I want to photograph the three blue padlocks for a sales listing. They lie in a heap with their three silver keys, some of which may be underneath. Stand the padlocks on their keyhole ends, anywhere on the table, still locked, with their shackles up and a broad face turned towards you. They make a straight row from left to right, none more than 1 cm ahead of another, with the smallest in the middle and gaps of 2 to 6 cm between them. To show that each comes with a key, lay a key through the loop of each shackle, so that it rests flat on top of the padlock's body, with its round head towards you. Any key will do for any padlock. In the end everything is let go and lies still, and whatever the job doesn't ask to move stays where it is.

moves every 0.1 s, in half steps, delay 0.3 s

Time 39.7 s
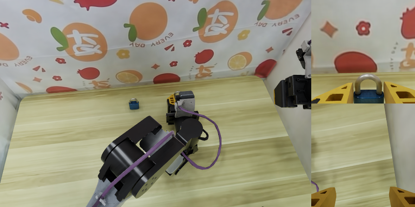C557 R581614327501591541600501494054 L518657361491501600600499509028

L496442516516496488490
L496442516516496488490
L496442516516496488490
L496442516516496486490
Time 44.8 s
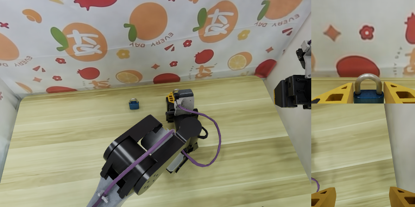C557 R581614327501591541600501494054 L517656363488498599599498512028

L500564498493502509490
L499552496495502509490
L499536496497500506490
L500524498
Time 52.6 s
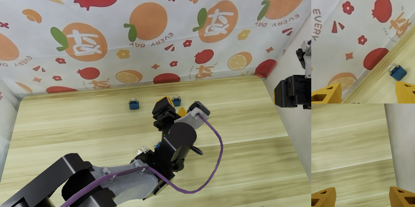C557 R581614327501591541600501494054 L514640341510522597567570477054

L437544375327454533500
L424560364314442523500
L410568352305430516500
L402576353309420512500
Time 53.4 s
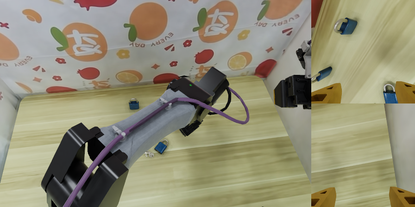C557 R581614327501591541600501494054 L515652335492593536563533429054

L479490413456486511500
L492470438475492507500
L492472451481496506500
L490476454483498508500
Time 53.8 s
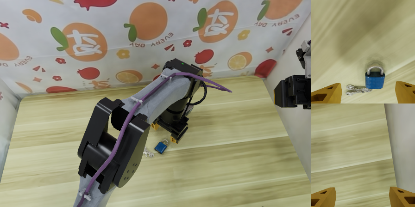C557 R581614327501591541600501494054 L506666326485598486579503439054

L489478456485498508500
L489478456485498508500
L489478456485498508500
L489478456485498508500
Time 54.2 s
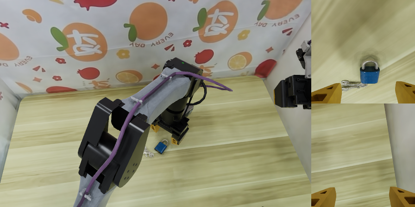C557 R581614327501591541600501494054 L506665324486598483581501441054

L489478456485498508500
L489478456485498508500
L489478458485500508500
L489478458485500508500
L489478460487500506500
L488480464487500506500
L488480466487500506500
L488480466489500507500
L490480467489500507500
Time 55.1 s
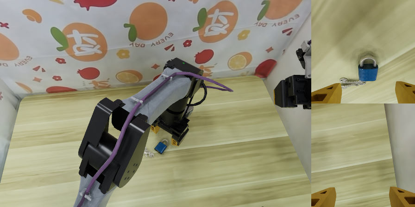C557 R581614327501591541600501494054 L506664323485597481581501441054

L490480467489500507500
L490480467489500507500
L490480467489500507500
L490480467489500507500
L490482470489500505500
L491482479492498503500
L492486487
L493486491
L495488495
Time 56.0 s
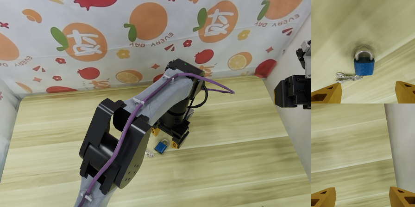C557 R581614327501591541600501494054 L506664320483596478580500441054

L495488495
L495488495
L496498500498500502500
L496506503
L496512503496502501500
L496516503
L495522505496502503500
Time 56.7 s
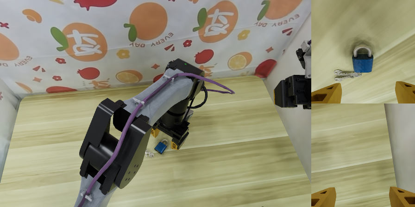C557 R581614327501591541600501494054 L506663320483596476581500441054

L495526505494502503500
L495532505494504503500
L497532506494504503500
L497528506494504501500
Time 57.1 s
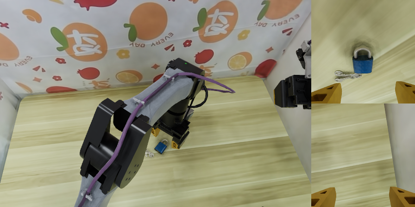C557 R581614327501591541600501494054 L506664320483596477581500441054

L497522506496504501500
L497518506
L497516506
L497514506
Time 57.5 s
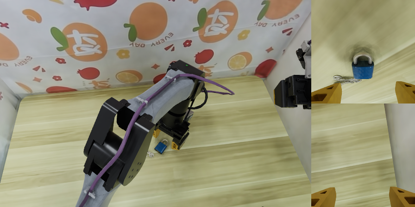C557 R581614327501591541600501494054 L506666320482595475581500441054

L496516503
L496516503496504501500
L496516503496504501500
L496516503496504501500
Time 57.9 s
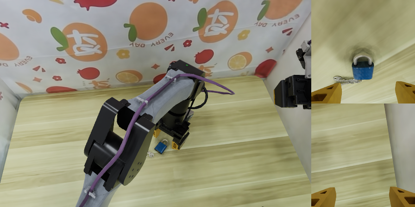C557 R581614327501591541600501494054 L506666321482595475581500441054

L494516501496504501500
L494516501496504501500
L494514501
L494512501
L494512501
L494512501
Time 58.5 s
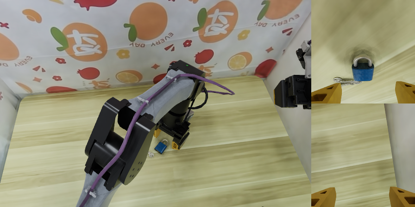C557 R581614327501591541600501494054 L506666321482595475581499441054

L494512501
L494512501
L494512501
L496508501
L496506503
L496504503
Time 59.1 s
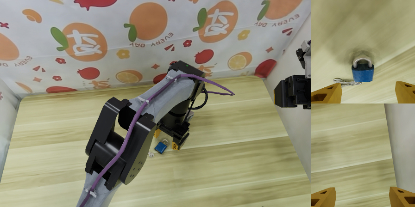C557 R581614327501591541600501494054 L506667321482595474580499440054

L496502503
L496502503
L496502503
L496502503
L496502503
L494512501498498502500
L494520499496498503500
L494518497
L496520498496500503500
L496516498496500503500
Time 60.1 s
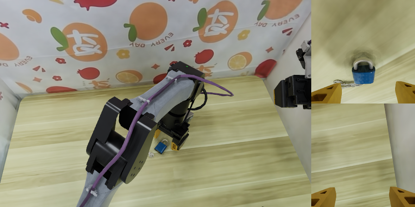C557 R581614327501591541600501494054 L506668321481595473580499439054

L497518496
L497518496496500503500
L497516496
L495518495496500503500
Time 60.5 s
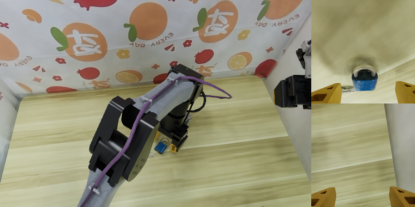C557 R581614327501591541600501494054 L505671320479593471580499440054

L497514496
L496512498
L496506498
hold
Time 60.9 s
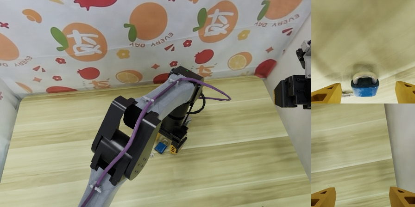C557 R581614327501591541600501494054 L505673320478593469580499440054

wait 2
L498502500500500500491
L498502500500500500491
L498502500500500500482
L498502500500500500482
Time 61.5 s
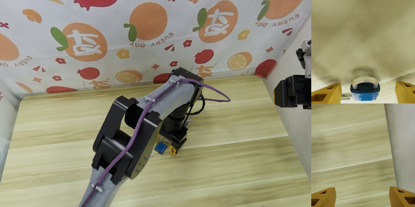C557 R581614327501591541600501494054 L505674319478592468580499440052

L498502500500500500482
L498502498500500502482
L498502498500500502482
L498502498500500500491
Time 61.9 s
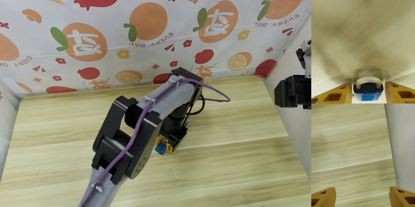C557 R581614327501591541600501494054 L505674319478592468580498440031

L498502498500500500491
L498502498500500502491
hold
hold
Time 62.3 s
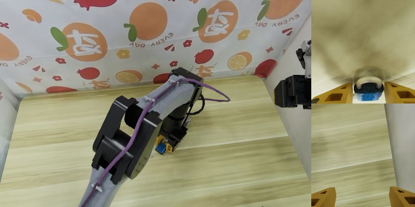C557 R581614327501591541600501494054 L505674319478592468580498440030

hold
L498478498
L498454498500498500490
L500420504518486486490
L501384508534472470490
L500378532560454453490
L506380563586442440490
L514412595603436436490
L522440618610436439490
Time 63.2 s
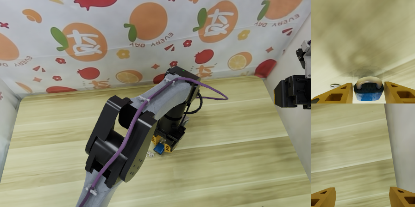C557 R581614327501591541600501494054 L503669318483594472583498444030

L529450637620438446490
L527440653631438452490
L524416664642438461490
L523392672651438467490
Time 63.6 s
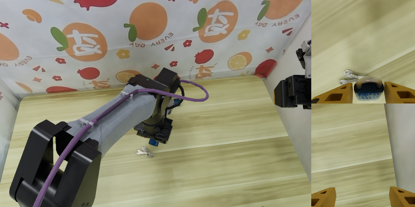C557 R581614327501591541600501494054 L499662323508599509594495467030

L524386676650444474490
L516388677648448480490
L509410656621454485490
L502434627596464488490
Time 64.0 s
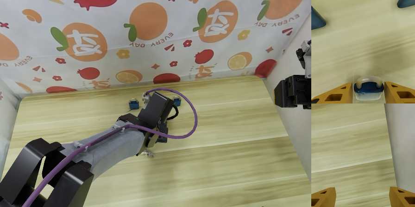C557 R581614327501591541600501494054 L498666337507582557599500488030

L503424587572476487490
L507404555556484485490
L511400538544490483490
L509416527536492486490
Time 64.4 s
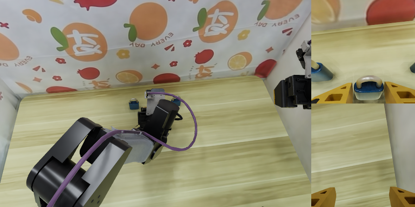C557 R581614327501591541600501494054 L498669355495552585600503504030

L509428521530494488490
L510434519526494487490
L508438517524494489490
L508440517524494489490
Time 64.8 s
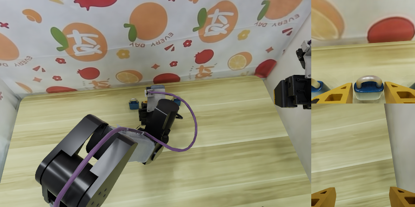C557 R581614327501591541600501494054 L498664359494542590600501506030

L508440515524494489490
L510440517524494489490
L510440517524494489490
L510440517524494489490
L510440515524494489490
L510440517524494487490
L510440517524494487490
L510440517524496487490
L510440515524496487490
L512440516524496487490
L510440515524496489490
L510442515524496489490
L510442515524496489490
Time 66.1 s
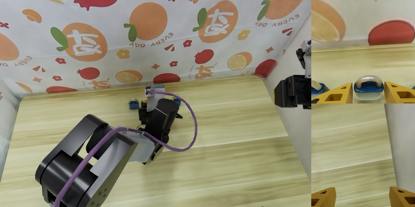C557 R581614327501591541600501494054 L498664359493541591600501507030

L510442515522496489490
L510442515522496489490
L510442515522496489490
L510444515522496489490
L510444515522496489490
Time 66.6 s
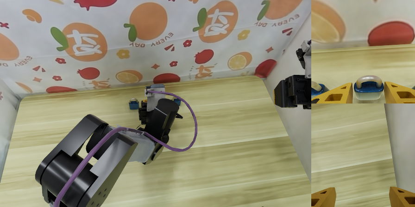C557 R581614327501591541600501494054 L498663359493541591600501507030

L510442515522496489490
L510442515522496489490
L510444515522496489490
L510442515522496489490
L510442515522496489490
L510444515522496489490
L510444515522496489490
L510444515522496489490
L510444515522496489490
L510444515522496489490
L510444515522496489490
L508450513519496490490
L507458511515496492490
L507462509513498492490
L509466507511500493490
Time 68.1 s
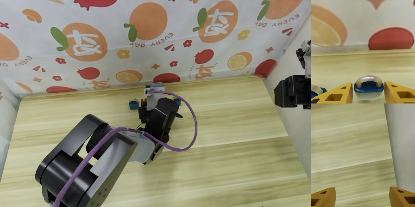C557 R581614327501591541600501494054 L498661360492538592600499509030

L509466507511500493490
L509468507511500493490
L509468507511500493490
L509468507511500493490
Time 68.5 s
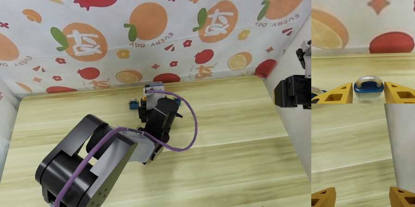C557 R581614327501591541600501494054 L498660360492536593600498510030

L509490505505500495490
L510510503500500498490
L510514503
L510526503498500500490
L510534503496500501490
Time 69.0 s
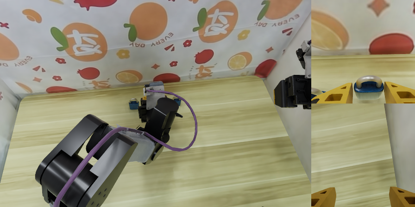C557 R581614327501591541600501494054 L498660361492536593600498510030

L510534503
L511522505498500500490
L511514507
L511510507500500498490
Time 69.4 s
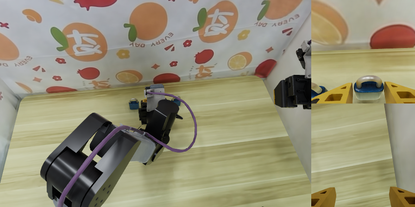C557 R581614327501591541600501494054 L498664360491538592600500510030

L511512507
L511514507500500498490
L513516510
L513514510500500498490
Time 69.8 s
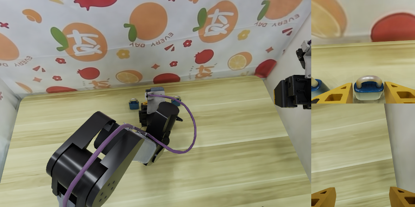C557 R581614327501591541600501494054 L497668360490540591600502510030

L513510510
L511510505
L509510505
L510510503
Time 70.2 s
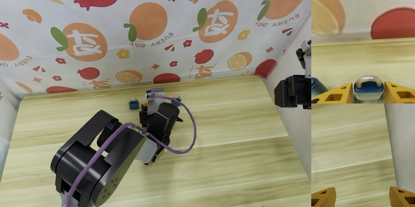C557 R581614327501591541600501494054 L498669360490540591599502510029

L510510503
L510510503
L510510503
L510510503
L508510503
L506510501
L502510498
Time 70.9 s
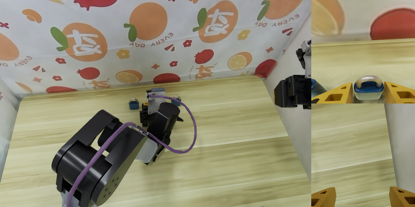C557 R581614327501591541600501494054 L498669361490540591599502510029

L502510498
L502510496
L502510498
L502510498
L502510498
L502510496
L502510496
L502510496
L500510496
L500510496
L500510496
L500510496
L502510496
L500510496
L500510496496500501520
L500510496496500501520
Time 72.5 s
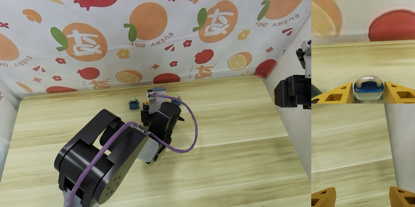C557 R581614327501591541600501494054 L499669361490539591599502510029

L500508496496500501515
hold
hold
hold
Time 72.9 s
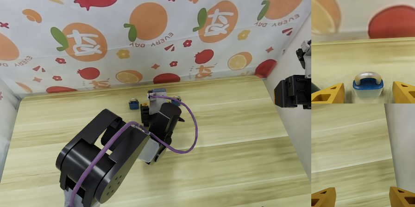C557 R581614327501591541600501494054 L499671361490540591599502510048

L500476498504500497500
L501454494507502493500
L501430488511502491500
L502406482513502490500
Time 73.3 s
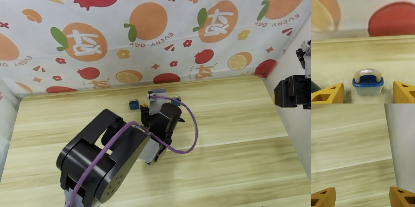C557 R581614327501591541600501494054 L499671361490541591599503510049

L503384458497504492500
L502376440478506497500
L494408423455532506500
L490450416438558514500
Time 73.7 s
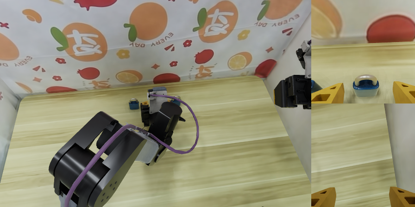C557 R581614327501591541600501494054 L500665359492539592600500509049

L486502416430582526492
L480536417427596533492
L484544415435606540491
L495534413440614541495
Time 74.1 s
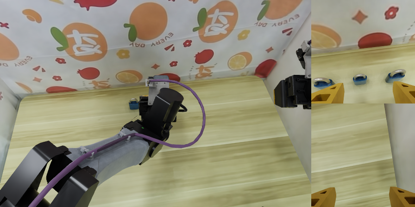C557 R581614327501591541600501494054 L501648351505553585600500494047

L499518413452620542493
L497516415458620545495
L489530414465620552493
L481544409466618558500
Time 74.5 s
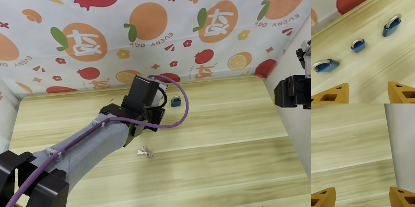C557 R581614327501591541600501494054 L496654342523579557587510451037

L473544408474618561494
L471538412482618560500
L460548414485606557495
L454558420483594554500
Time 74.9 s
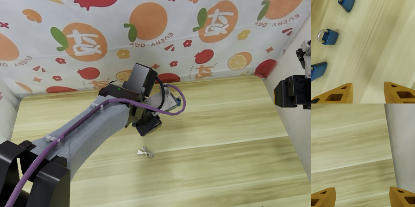C557 R581614327501591541600501494054 L495657334524592530546517413029

L448566431481562542500
L446570435474536533500
L458550448479520522500
L469528462484512514500
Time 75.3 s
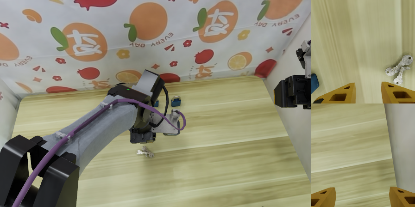C557 R581614327501591541600501494054 L492662326512598519496519402024

L476516467487510508500
L478512469487506506500
L480512469487506506500
L482512467487506506500
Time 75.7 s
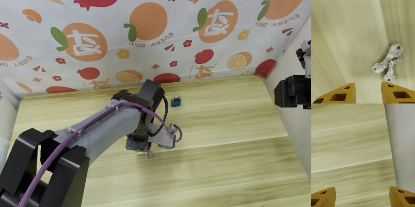C557 R581614327501591541600501494054 L489668322505599513486513402023

L482512467487506506500
L480512467487506506500
L480512469487504506500
L480512469487504506500
L482512467487504506500
L482512467487504506500
L482512467487504506500
L480512469487504506500
L480512469487504506500
L481512471489504507500
L483512474489504505500
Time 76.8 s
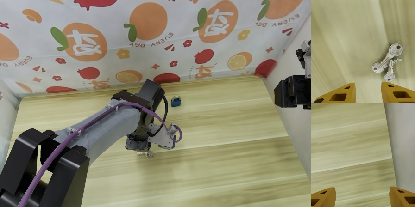C557 R581614327501591541600501494054 L489668322505599513484513402023

L485510474489504505500
L485510476491504505500
L485510476491502505500
L485510476491502505500
L487508476491502505500
L487508478491502505500
L487508478492502503500
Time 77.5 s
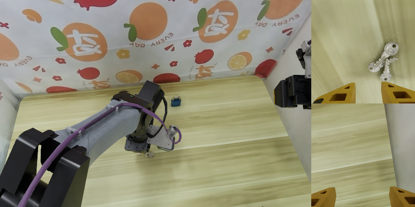C557 R581614327501591541600501494054 L488668321504599511484512402023

L485508478492502503500
L487508478492502503500
L487508478491502505500
L487506478491502505500
L487506478491502505500
L483512476491502505500
L481518475489502505500
L479522473489502505500
L481520475489504505500
L481522477491504505500
L480522479491502505500
L480522481491502505500
L482518486494502503500
